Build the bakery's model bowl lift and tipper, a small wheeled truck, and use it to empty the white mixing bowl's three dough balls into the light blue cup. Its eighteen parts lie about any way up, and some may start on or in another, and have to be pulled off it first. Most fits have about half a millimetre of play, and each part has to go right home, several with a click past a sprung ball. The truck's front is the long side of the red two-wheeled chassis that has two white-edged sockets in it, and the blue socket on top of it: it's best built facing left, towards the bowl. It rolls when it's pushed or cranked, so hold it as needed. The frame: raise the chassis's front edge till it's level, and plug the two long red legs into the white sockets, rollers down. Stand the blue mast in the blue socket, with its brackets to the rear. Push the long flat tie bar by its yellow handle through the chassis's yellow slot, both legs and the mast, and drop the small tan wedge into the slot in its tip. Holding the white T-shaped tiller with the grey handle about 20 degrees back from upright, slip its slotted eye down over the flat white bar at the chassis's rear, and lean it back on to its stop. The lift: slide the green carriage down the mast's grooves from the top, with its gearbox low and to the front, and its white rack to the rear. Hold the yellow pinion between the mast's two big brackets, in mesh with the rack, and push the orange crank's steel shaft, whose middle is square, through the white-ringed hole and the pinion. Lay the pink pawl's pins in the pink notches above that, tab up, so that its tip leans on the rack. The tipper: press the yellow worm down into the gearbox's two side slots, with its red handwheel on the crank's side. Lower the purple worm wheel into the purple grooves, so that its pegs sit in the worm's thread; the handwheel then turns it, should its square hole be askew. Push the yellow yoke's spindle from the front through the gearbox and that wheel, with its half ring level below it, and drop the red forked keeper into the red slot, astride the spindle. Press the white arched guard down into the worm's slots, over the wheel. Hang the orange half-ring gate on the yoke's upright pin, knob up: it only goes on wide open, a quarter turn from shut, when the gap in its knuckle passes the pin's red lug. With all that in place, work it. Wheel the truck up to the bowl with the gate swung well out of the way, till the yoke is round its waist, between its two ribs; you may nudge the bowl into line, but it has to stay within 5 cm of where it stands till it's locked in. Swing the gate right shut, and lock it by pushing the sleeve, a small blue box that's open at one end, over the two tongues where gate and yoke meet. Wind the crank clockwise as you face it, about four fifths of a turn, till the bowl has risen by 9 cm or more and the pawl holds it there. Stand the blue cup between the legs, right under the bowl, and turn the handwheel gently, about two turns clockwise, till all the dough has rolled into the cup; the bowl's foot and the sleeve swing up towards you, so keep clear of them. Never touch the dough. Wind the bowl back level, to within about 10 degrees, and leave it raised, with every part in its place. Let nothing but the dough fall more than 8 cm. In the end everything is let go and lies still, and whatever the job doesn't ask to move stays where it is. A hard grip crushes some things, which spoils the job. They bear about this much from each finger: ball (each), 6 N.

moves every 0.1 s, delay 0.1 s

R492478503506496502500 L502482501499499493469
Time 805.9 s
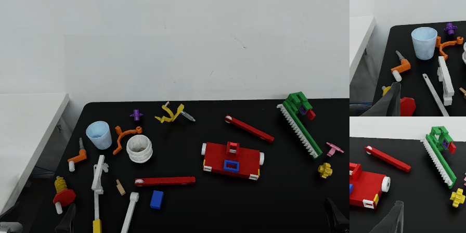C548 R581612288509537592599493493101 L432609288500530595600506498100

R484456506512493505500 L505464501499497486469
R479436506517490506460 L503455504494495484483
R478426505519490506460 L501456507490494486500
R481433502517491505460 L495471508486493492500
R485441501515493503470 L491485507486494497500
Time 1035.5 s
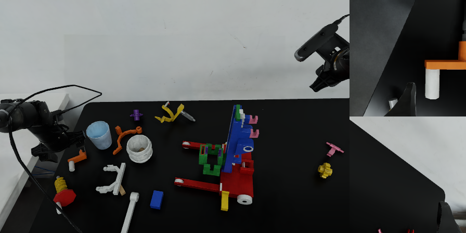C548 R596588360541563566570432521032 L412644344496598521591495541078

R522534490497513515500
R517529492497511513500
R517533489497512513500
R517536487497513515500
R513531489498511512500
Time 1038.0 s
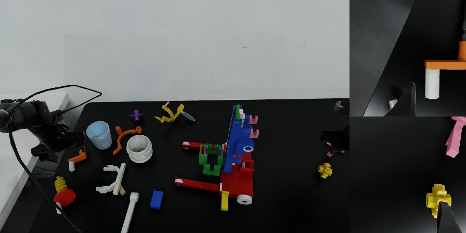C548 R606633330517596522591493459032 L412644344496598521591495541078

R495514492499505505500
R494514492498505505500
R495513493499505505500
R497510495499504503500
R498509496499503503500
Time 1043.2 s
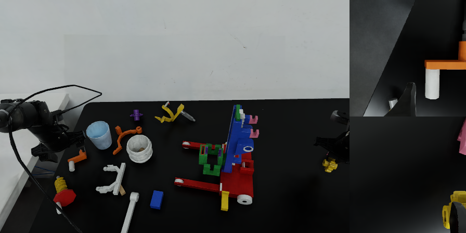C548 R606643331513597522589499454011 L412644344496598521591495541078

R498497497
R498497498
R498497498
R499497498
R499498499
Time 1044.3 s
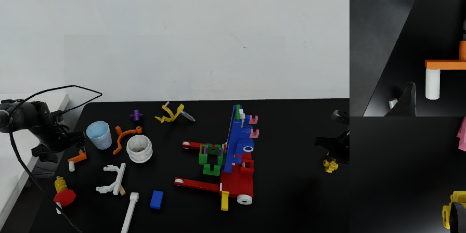C548 R606642330512597521589499454011 L412646344496598520591495541078

L501520507502499498500
L501517505
L500514504
L499512503
L499511503
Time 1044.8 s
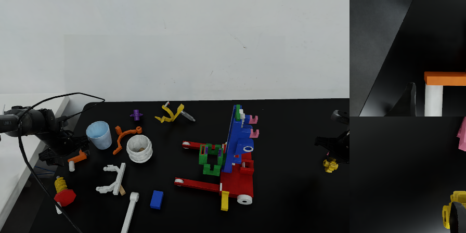C548 R606642330512597521589499454011 L412653346498598521590493542078

L499510503
L499507503
L499507503
L499507503
L499506503
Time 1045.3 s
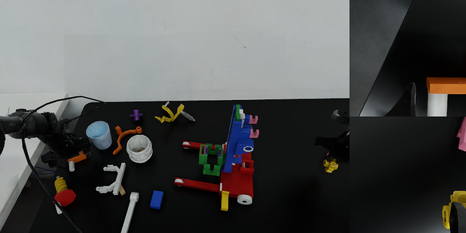C548 R606642330512597521589499454011 L412656346498598521590493542078

L499503503
L499501503
L499500503
L499500503
L499500503
L499500502
hold
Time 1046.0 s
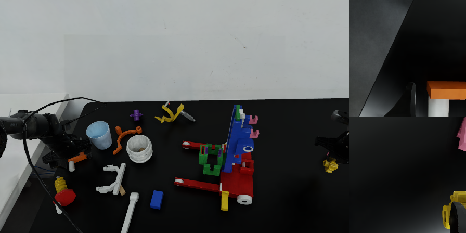C548 R606642330512597521589499454011 L412658347498598521590493542078

hold
hold
hold
L500500500500500500460
L500500500500500500460
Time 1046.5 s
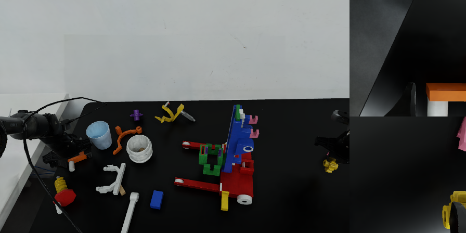C548 R606642330512597521589499454011 L412658347498598522590493542071

L500500500500500500460
L500500500500500500460
L500500500500500500460
L500500500500500500460
L500492500
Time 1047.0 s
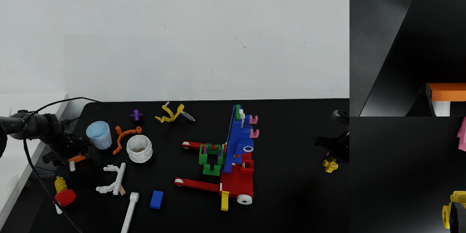C548 R606642330512597521589499454011 L412658347498598522590493542058

L500483499
L500475499
L500468499
L500473501
L499482501
L499490500
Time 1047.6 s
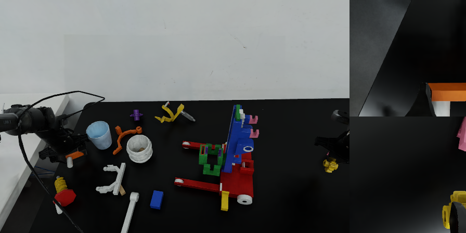C548 R606642330512597521589499454011 L412651347498598521591492542058

L500492499
L500492500
L499492500
L499493500
L499495500
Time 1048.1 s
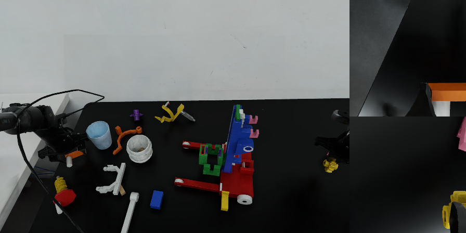C548 R606642330512597521589499454011 L413650347498598521591492542058

L499497500
hold
hold
hold
R495497499500507504490
R489494499500514507490
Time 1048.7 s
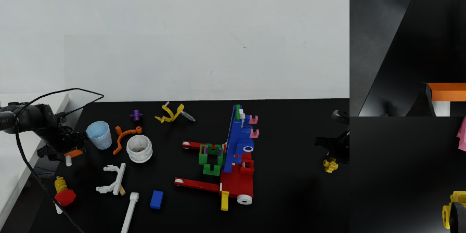C548 R606642330512597521589499453011 L413649347498598521591492542058

R485492498499519511490
R483491497499522512490
R482491496498522513490
R481491495498522513490
R480490495497522513490
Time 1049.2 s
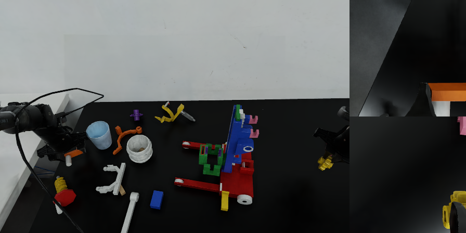C548 R601638330504598519573510432011 L412649347498598521591492542058

R479490495497521513490
R478489495496521514490
R478488495496521514490
R477487495495521514490
R476486495495521515490
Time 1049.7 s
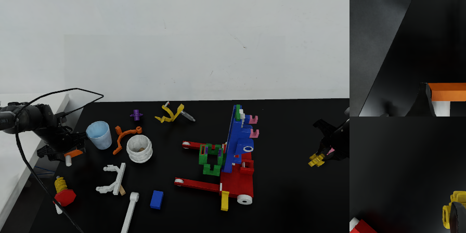C548 R593633329492598516548518414011 L412649347498598521590492542058

R474485496494520515490
R472484496494519515490
R470483496493519516490
R469482496493519516490
R467480496493519517490
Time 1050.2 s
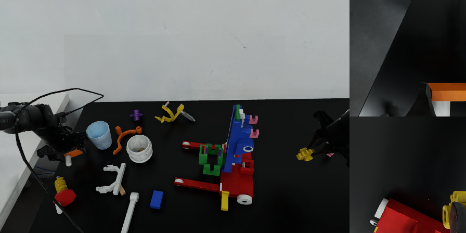C548 R584626329476596514518519404011 L412649347498598521590492542058

R465479497492518517490
R461477498491517517490
R458475498491517517490
R458477498491514515490
R462481498492511513490
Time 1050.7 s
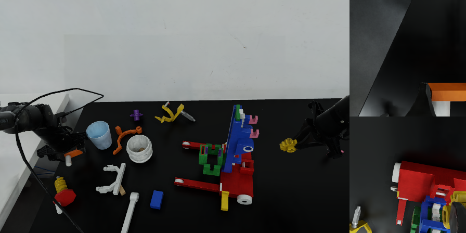C548 R571617329459590514491511401011 L412649347498598521590492542058

R467486498493508510490
R473489498494506508490
R479491498495505506490
R482494499496503504490
R485498500497502503490
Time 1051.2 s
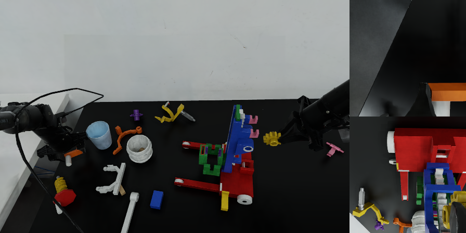C548 R560612330451586512480503402011 L412649347498598521590492542058

R486499500
R491501499
R491501500
R491502501
R489502501
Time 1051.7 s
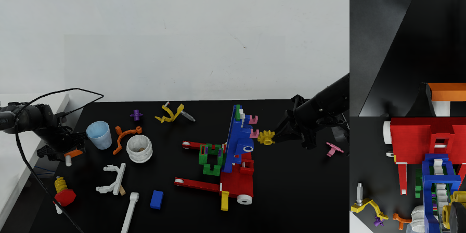C548 R556611330450586512480502402011 L412649347498598521590492542058

R490502502
R493503502
R496503502
R498504502
R498504501
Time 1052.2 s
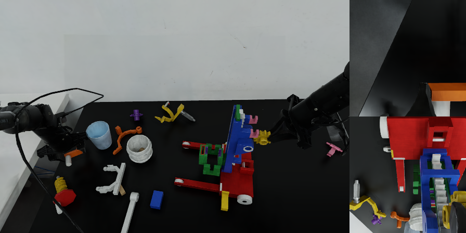C548 R554610330449585511480501402011 L412649347498598521590492542058

R498504501
R498504501
R498504501
R499503501
hold
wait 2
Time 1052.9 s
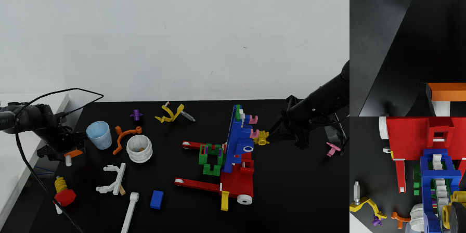C548 R553611330449585511479500402011 L412649347498598521590492542058

hold
L505486483496497497490
L510472466491494493490
L516463452487493490490
L521463444484492487490
L527466443484493486490
L530467443484493486490
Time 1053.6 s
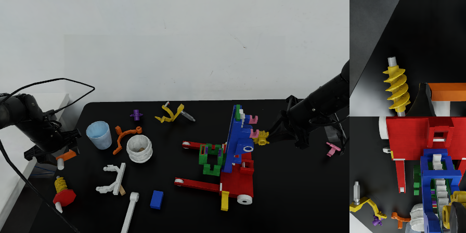C548 R553611330449585511479500402011 L416635335505599511587490549058

L534468444484494486490
L535468445485495486490
L542465456492494487490
L548463467499493488490
L550470478502494489490
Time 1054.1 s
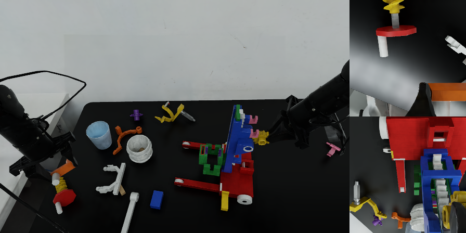C548 R553611330449585511479500402011 L427620316520598498580484558058

L551479484501497490490
L549486486500499491490
L548492485498501492490
L548496484496504493490
L548498484495505494490
